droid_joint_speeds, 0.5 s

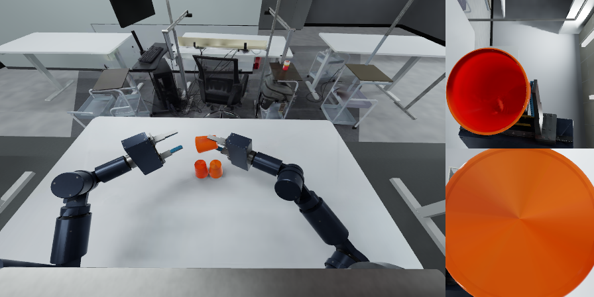R joints 114 -104 51 88 34 -35 -125, 543 38 220, 52 85 -11, 9 -18 -98, 57. L joints -85 -97 97 -125 -60 60 -37, 537 175 235, 57 -82 -1, 0 -1 100, 82. Torso joints 471. Base. Head 0 52. Camera 153 0 675, 62 0 -79, 0 -100 1

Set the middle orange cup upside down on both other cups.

[0.49, 0.07, -0.30, -0.02, -0.10, -0.64, -0.07, 0.83, 0.18, 0.27, -0.37, -0.17, -0.47, 0.12, 0.08, 0.11, 0.000, 0.000, 0.000, 0.000, 0.00, 0.00]
